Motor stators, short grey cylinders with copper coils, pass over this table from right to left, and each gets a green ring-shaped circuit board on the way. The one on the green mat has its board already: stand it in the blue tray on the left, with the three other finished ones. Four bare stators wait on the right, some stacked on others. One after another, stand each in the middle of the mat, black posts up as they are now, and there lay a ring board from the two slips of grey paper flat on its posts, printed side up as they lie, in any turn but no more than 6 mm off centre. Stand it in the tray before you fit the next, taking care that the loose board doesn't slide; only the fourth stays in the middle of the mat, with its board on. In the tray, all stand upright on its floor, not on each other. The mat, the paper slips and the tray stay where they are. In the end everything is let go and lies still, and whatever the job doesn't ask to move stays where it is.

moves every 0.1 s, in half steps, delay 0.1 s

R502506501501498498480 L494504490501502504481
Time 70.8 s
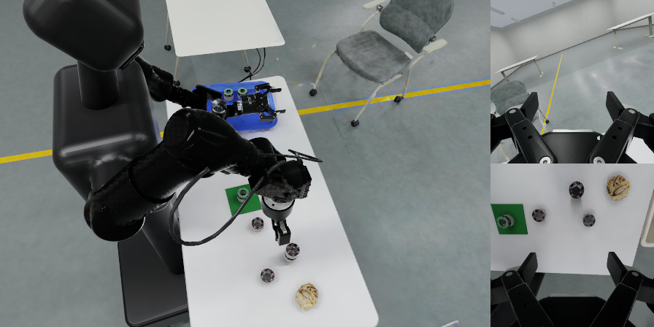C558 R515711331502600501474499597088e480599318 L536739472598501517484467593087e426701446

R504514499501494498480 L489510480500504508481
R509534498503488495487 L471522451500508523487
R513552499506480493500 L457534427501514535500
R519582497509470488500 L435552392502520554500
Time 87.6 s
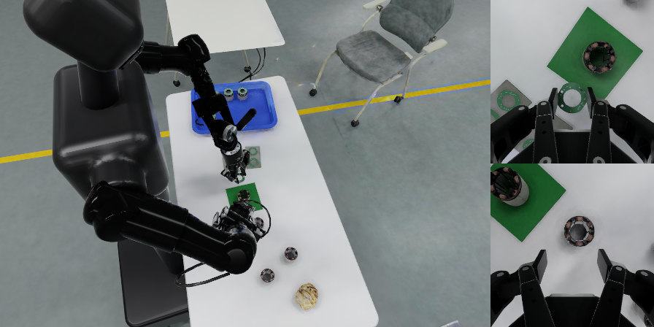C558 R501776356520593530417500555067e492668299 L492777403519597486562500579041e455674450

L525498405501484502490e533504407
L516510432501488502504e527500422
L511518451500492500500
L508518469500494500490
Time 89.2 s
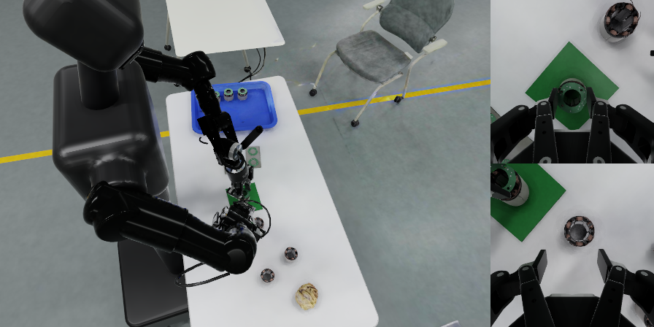C558 R501776356520593530417500555067e492668299 L496778388520597488554499584041e460676435

hold
L500500500500502500504
L500502500
L500504500500500500505
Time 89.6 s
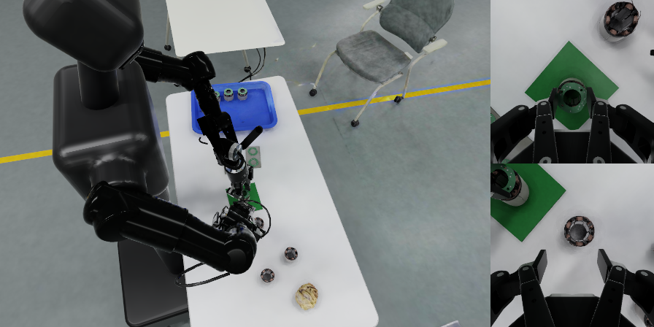C558 R501776356520593530417500555067e492668299 L496778388520597488554499584041e460676435

L500504500500500500521
L502504501499500502520
L504500501500500500514
hold
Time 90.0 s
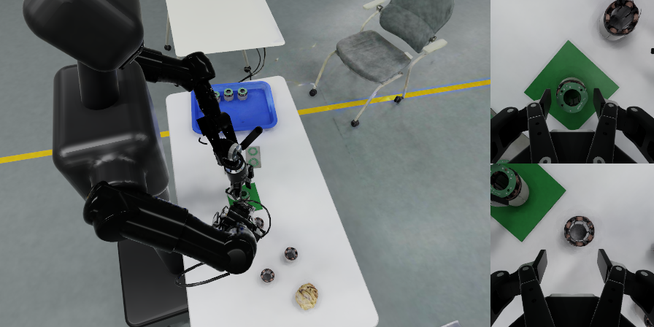C558 R501776356520593530417500555067e492668299 L495779388519597488555499584059e460677435

hold
hold
hold
R509500504 L501504502498502499500
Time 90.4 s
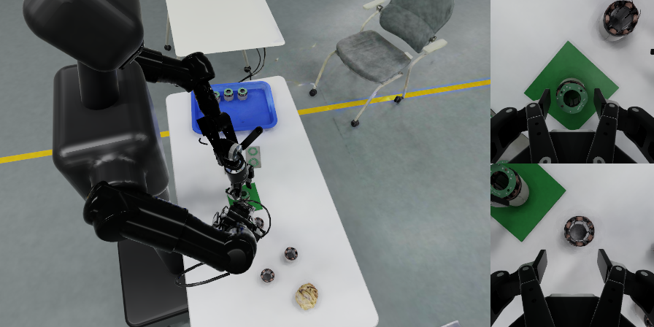C558 R501776356520593530417500555067e492668299 L495779388519597488555499584060e459677435

R518500511 L499508502499504498500
R532510519 L495520503495510495500
R542520530 L493530502492514492500e497506505
R540540529 L493538504492516492500e493510502
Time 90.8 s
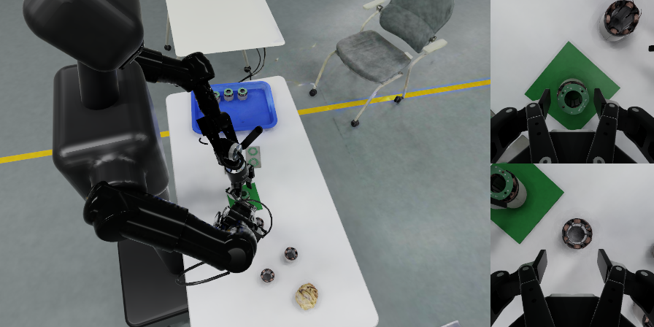C558 R503777357520593530417500555067e492669301 L496780389520597486557500582060e459678436

R534556530 L493542502494514492500
R523558523 L493538502496512493500
R512556518 L494534500497508495500
R507546512499500502495 L495526497497506497495
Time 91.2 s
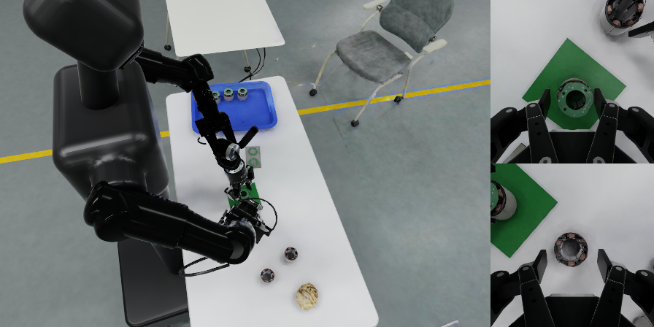C558 R508782360520593530417500555067e491672305 L495784390523596483560500580060e458679436

R504536509499500502495 L495520497499504498495
R501526504499500502491 L497514497498504499491
R499516504499500502491 L497508495498502499491
R498510501500500500491 L498504493498502499491
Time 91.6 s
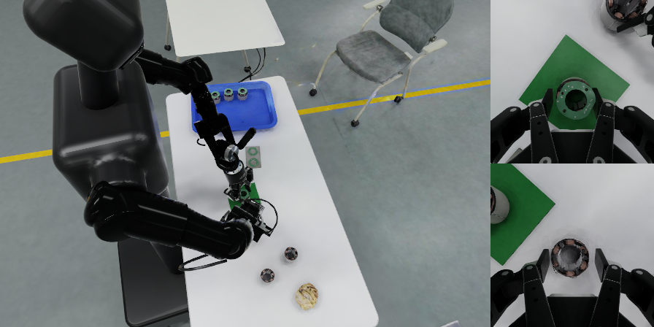C558 R508786361520593530417500556057e490675308 L495786390523596483561500579050e457681436

R496508501500500500491 L499502496498502499491
R496506501500500500491 L499500496500502500491
R496504499500500500491 L501500496500500500491
R499502498500500500491 L499500498500500500495
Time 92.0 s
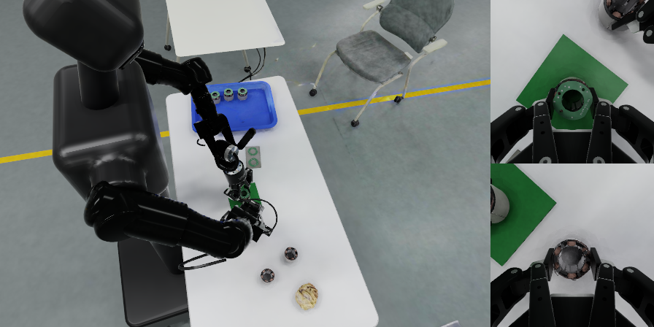C558 R508786362520593530417500556047e489676308 L495786389523596482562500579046e457681436

R499502498500500500491 L499500498500500500495
R499502498500500500495 L499500498500500500495
R499500498500500500495 L499500498500500500505
R499500498500500500495
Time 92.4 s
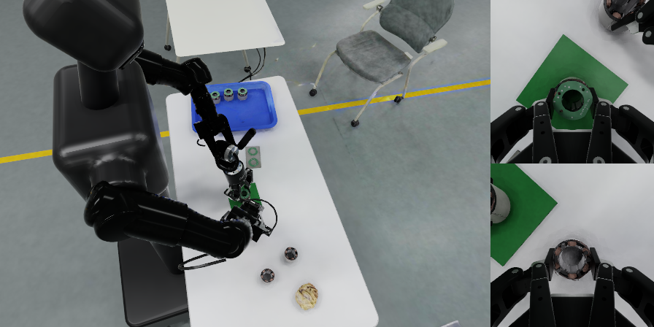C558 R508786362520593530417500555047e489676308 L495786389523596482562500579046e456682436

R499500498500500500505
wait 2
R499494498500500500490 L498488499500500500490
R498486499 L498476501
R493472513500496500490 L492454523500496500490
R487458526498492499490 L490432545498490499490
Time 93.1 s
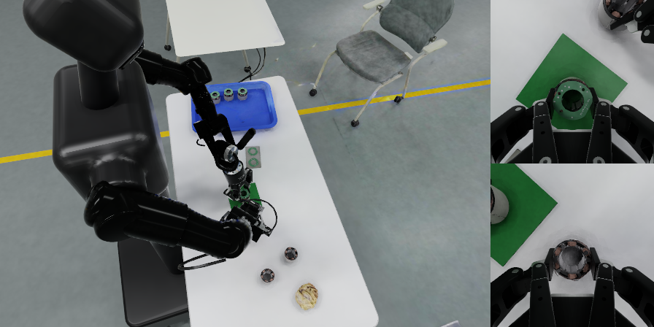C558 R508786362520593530417500555046e489676309 L494786389523596482562500579046e456681437

R472454559500484500490 L482434592499480498490
R463454587500478500490 L472440631501470498490
R450462611500472500490 L464454666501462498490
R439470629502466501490 L458464690501456498490
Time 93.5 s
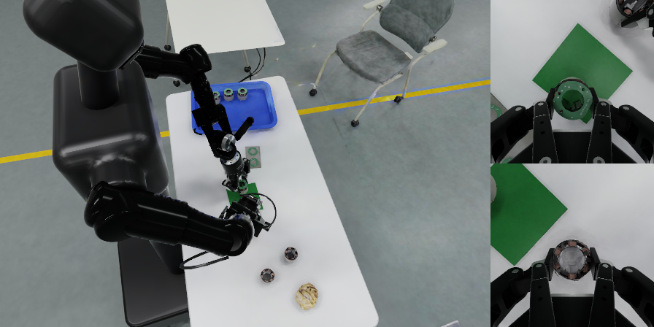C558 R506783366519593530414500551046e490674310 L492780398524596484556500583046e455677447

R440480627502468501490 L454470705498452499490
R446490618502470501490 L450476714498450499490
R459500599500474500490 L444482719498448499490
R466508584500478500490 L440484720498448499490
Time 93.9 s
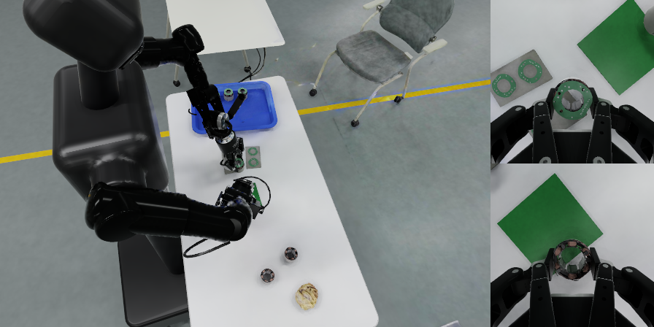C558 R498781381513593533408499540046e489675320 L488776424527596489539499592046e446671464

R475514564500482500490 L437486723500448500490
R481518549501486498490 L437488725500448500490
R487518534501490498490 L439488726500448500490
R488520524500494500490 L438488728500446500490
